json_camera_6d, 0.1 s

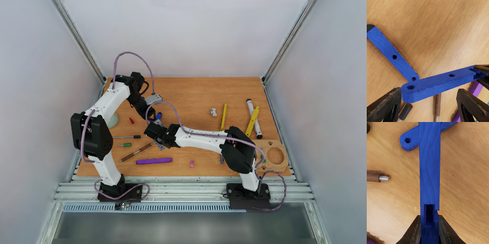R -99 83 841, -20 5 98, 78 -60 19, 14. L -164 -32 829, 35 50 79, 55 57 -61, 56. Camera 858, 0 -51 -86
{"right": {"position": [-0.099, 0.083, 0.841], "rotation": [-0.598, -0.797, -0.079, 0.777, -0.601, 0.187], "gripper": 0.014}, "left": {"position": [-0.164, -0.032, 0.829], "rotation": [0.757, -0.649, 0.074, 0.548, 0.570, -0.612], "gripper": 0.056}}

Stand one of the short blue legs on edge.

{"right": {"position": [-0.088, 0.112, 0.852], "rotation": [-0.451, -0.876, 0.170, 0.885, -0.415, 0.211], "gripper": 0.000}, "left": {"position": [-0.164, -0.032, 0.830], "rotation": [0.757, -0.649, 0.077, 0.550, 0.568, -0.613], "gripper": 0.056}}
